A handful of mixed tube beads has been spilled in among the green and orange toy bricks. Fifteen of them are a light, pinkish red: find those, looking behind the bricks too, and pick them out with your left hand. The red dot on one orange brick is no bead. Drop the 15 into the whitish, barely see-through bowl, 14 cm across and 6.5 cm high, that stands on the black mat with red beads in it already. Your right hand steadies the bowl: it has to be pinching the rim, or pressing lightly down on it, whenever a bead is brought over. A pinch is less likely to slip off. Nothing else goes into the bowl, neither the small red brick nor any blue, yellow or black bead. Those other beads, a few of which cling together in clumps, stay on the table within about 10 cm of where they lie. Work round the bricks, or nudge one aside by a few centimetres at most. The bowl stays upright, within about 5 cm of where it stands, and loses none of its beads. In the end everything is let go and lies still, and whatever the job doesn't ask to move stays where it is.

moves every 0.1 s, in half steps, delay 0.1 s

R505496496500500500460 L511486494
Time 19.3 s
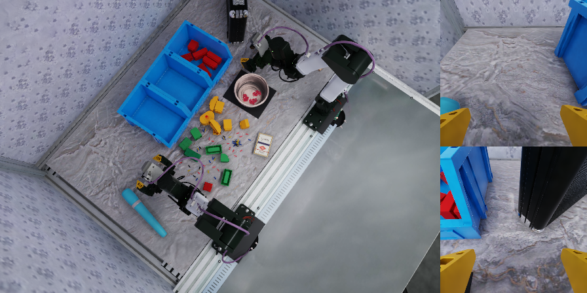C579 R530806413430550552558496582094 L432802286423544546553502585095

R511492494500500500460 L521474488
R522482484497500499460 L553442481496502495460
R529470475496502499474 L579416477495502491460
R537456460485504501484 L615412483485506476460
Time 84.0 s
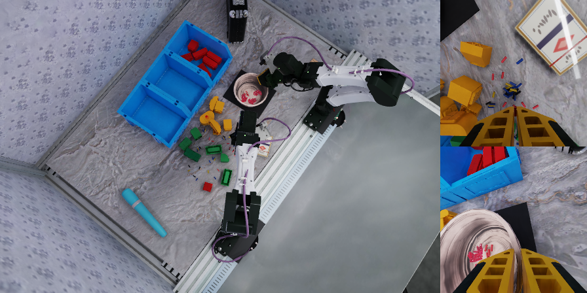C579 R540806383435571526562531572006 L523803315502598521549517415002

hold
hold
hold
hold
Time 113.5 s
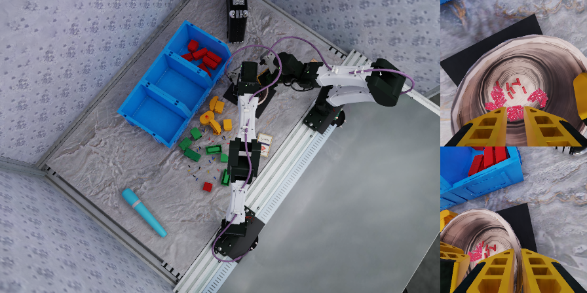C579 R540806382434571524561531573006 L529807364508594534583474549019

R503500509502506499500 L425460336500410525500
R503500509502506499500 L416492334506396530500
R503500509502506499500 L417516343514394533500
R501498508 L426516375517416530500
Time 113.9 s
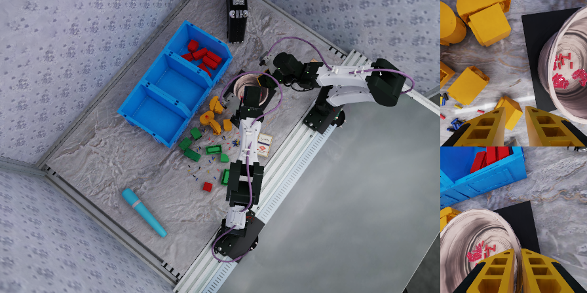C579 R540806381434571524560532573006 L521806337487595529563486576020

R501498508 L428506403518436526500
R500498506 L436502440511456519500
R498498507 L444512456503470516500
R498496507 L458512477498480513500
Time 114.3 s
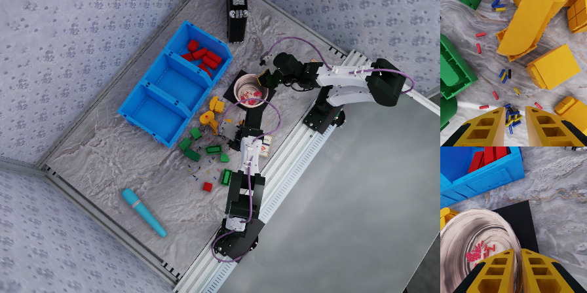C579 R540806382434572524561532573006 L515814320470593521543493590020

R498498505 L461514484496484512500
R498498505 L467508490497488510500
R499498504 L471502491497490510500
R498498505 L474492492501492508500
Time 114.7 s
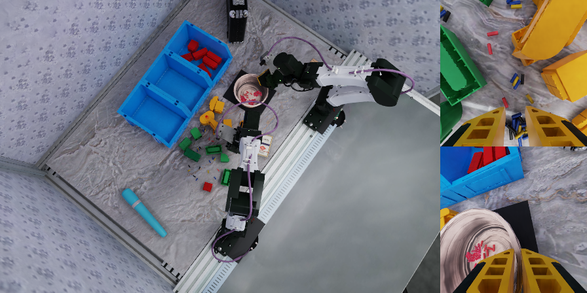C579 R540806382435572524562531572006 L512817318467593518538496592020

R498498505 L476490492501492508500
R497496503 L476490492501492508500
R497496503 L476490492501492508500
R497498503 L478490493501492508500
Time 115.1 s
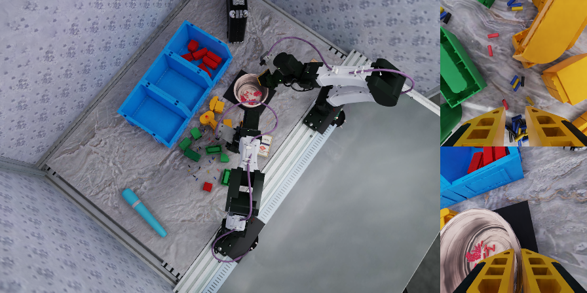C579 R540806382435572525562531572006 L512817318466592518538496593020

R497498503 L487492492500496506500
R497498503 L494494494
R497498503 L497496492
R497498503 L498494494
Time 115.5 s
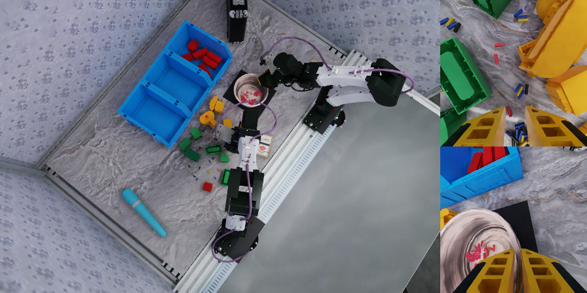C579 R540806382435572525562531572006 L509817318462591517535496594020

R497496503 L501496496
R497496503 L501494496
R497498503 L501494496
R497496503 L501494497
R497498503 L501496497
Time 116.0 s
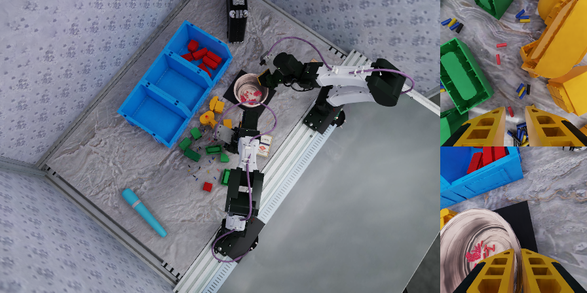C579 R540806382435572525562531572006 L509817318462591517535497594020

R497498503
R497498503
R497498503
R497498503 L502508499499494498495
R497496503 L501516497501486497495
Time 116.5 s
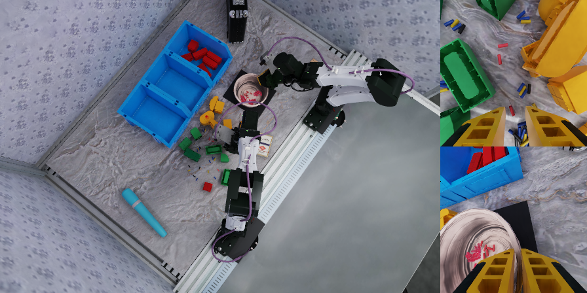C579 R540806382435572525562531572006 L509816317462591517535497594020

R497496503 L501520496499488496500
R497498503 L501526496495490498500
R497498503 L502530493493496498500
R497496503 L502532493491496499500
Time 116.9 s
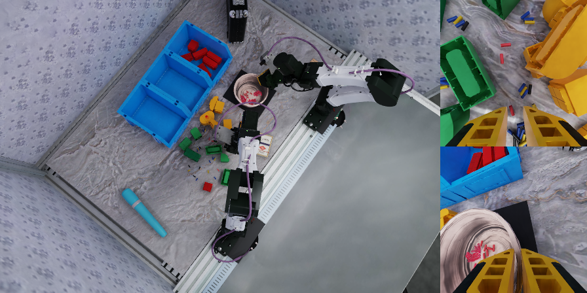C579 R540806382435572525562531572006 L509816317462591517531495595016

R497496503 L502532493489498500500
R497498503 L502532493489498500500
R497496503 L502528493491500499500
R497498503 L501524496494500500500
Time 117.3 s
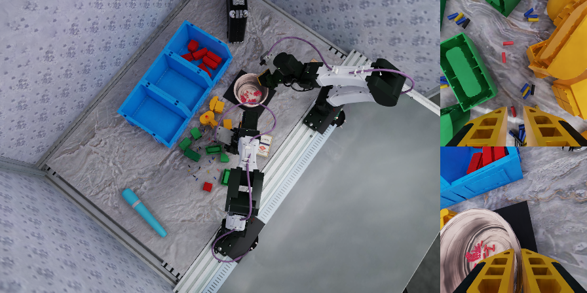C579 R540806382435572525562531572006 L509817317462591515530496595016

R496498501 L501524497494500500500
R496496501 L501524497494500500500
R496498501 L501520497
R498498501 L503512501
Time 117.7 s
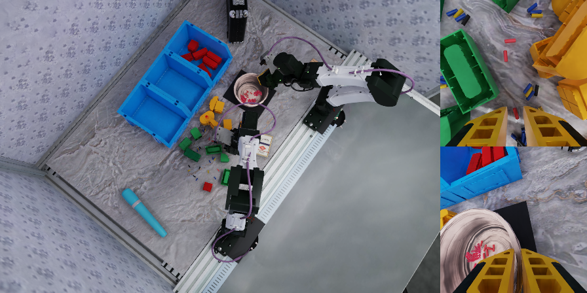C579 R540806382435572525562531572006 L509819316462591513530499596016

R496496499 L503504503
R497498499 L501504504
R497498499 L503504503499500498484
R498498501 L503504503499500498484
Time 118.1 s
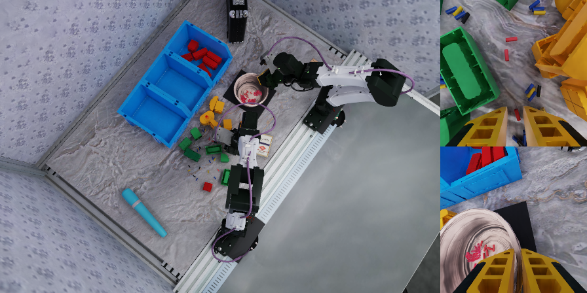C579 R540806382435572525562531572006 L509820316461591512530499596011

R497498499 L503504503
R497498499 L503504503
R497498499 L503504503
L503504503
R497498499 L510476503509502497499
L515446501520504495499
L523406522535506492499
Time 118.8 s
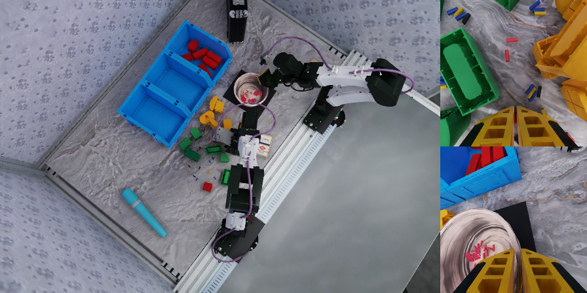C579 R540806383435572526562531572006 L509820316461591512529500596002

L526366544550506491499
L525384546543504491499
L520422533530504494499
L514456523518504496499
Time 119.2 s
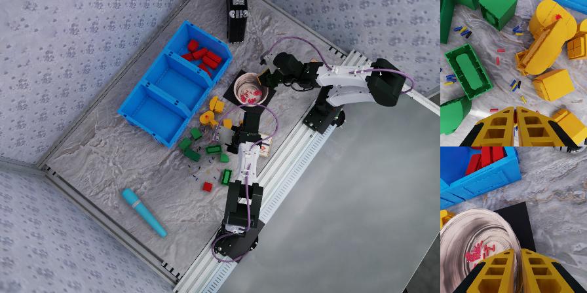C579 R540806383435571526563531572006 L510808319464589526530484594002

L514466516514504497499
L514466516514504497499
L514466516514504497499
L512466515512502498499
L507470513510502499499
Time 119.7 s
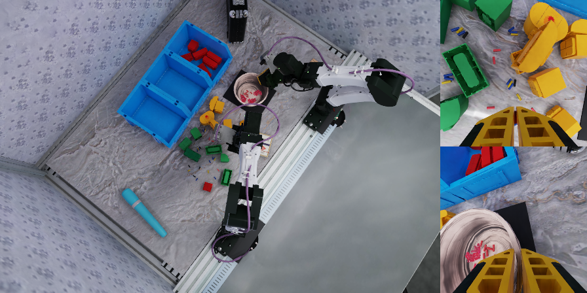C579 R540806383435571526563531572006 L511806319464589529531482594002

L503482509508500497499
L501494504
hold
hold
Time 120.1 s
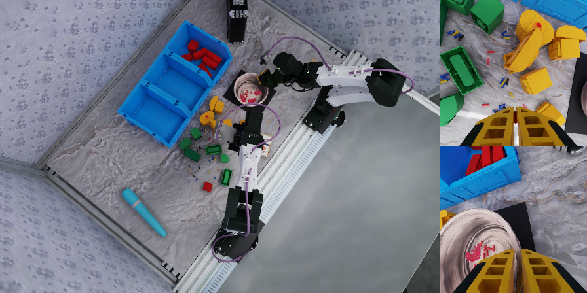C579 R540806383435571526562531572006 L512803321465588532531478593002

hold
L507498519502502499499
L511494537
L529490581496526495499
L541498611484550491499
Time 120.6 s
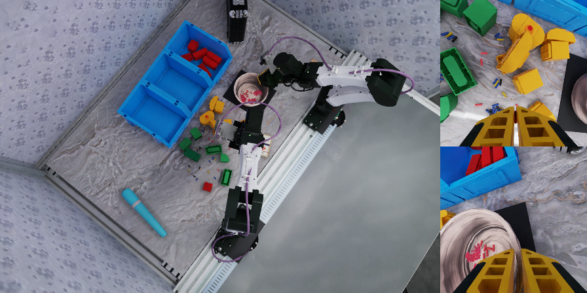C579 R540806383435571526562531572006 L513799325467587536531474591002

L552512628469588485499
L556520629462618482499
L550530618469616485499
L549540604477606489499
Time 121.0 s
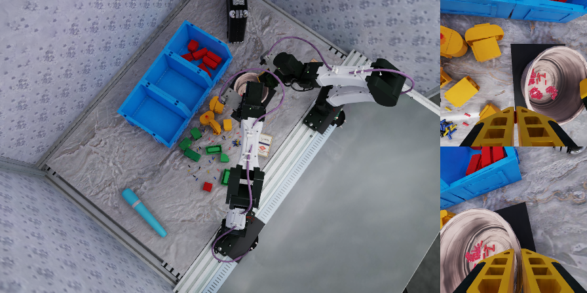C579 R540806383435571526562531572006 L521794351488590542560473575002

L549556574483576493499
L545564561488550496499
L526570533487528498499
L516570520487518498499
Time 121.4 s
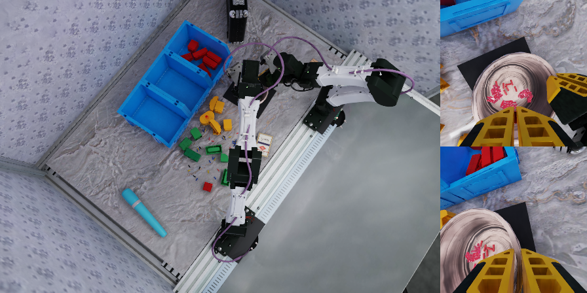C579 R540806383435571526562531572006 L527796367505590542581471551002

L506560504485510499499
L503550497487508500499
L502544493487506500499
L501542491489506500499
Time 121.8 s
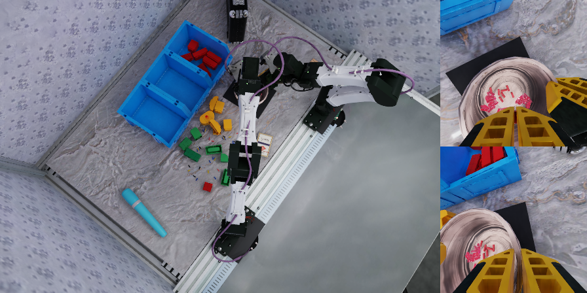C579 R540806383435571526562531572006 L528799370507591541583472549002

L502542493489506500499
L500542494489506500499
L500540494489506500499
L498530494492504501499
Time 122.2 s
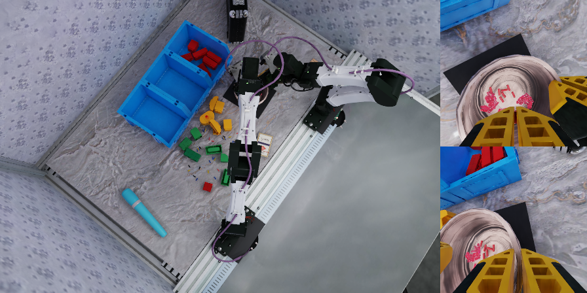C579 R540806383435571526562531572006 L529801369508592538583473548002

L499510496
L500496500
L499492503
L499492503
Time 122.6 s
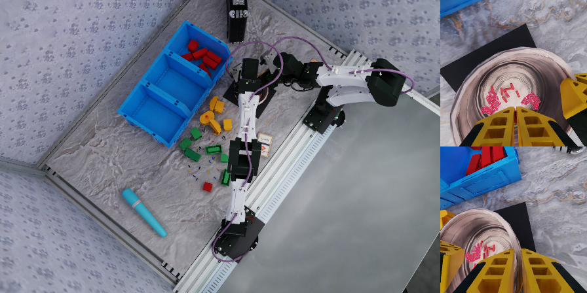C579 R540806383435571526562531572006 L529805368508593535584475547002

L499494503
L500496500
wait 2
L500496500502498499514
L500494500502498499508
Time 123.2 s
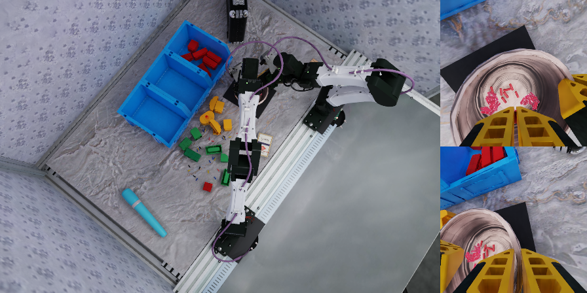C579 R540806383435571526562531572006 L529804369508593536584475547003

L496482489502498499505
L493470479
L481466441499518509512
L472456408498538518512
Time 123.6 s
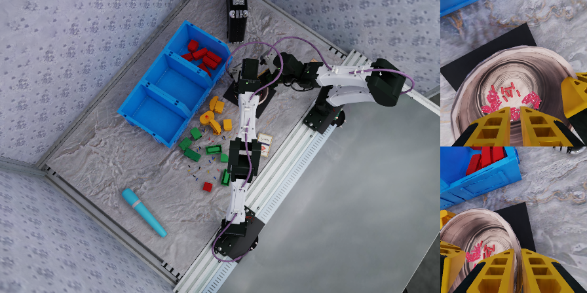C579 R540806383435571526562531572006 L529805367508594534585476547012

L465454396502572531507
L458464400503598539500
L458486411503618545500
L461500420502628548500
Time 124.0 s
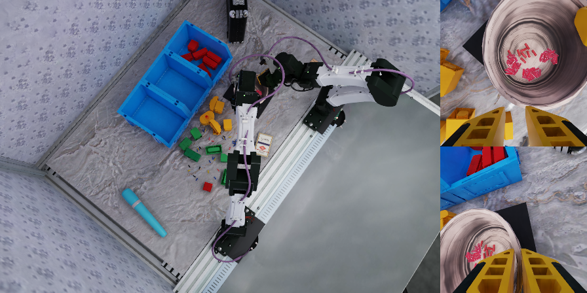C579 R540806383435571526562531572006 L525801350508596528598488516021

L463506424504634547500
L464504428505636545500
L458506424505634543500
L455510420502634542500
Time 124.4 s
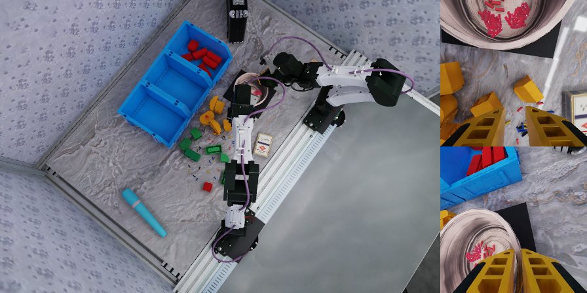C579 R540806383435571526562531572006 L522804337507598520592502461021

L454522410496602531500
L452532405491572522500
L457538415488538513500
L463540430486518509500
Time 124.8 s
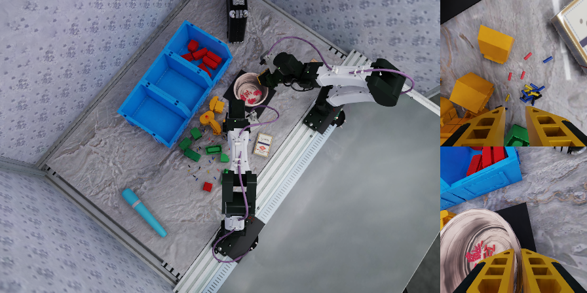C579 R540806383435571526562531572006 L515810320503599511556507417021

L475534458489508506500
L480530473491502505500
L486520484495500504500
L486518486495500504500
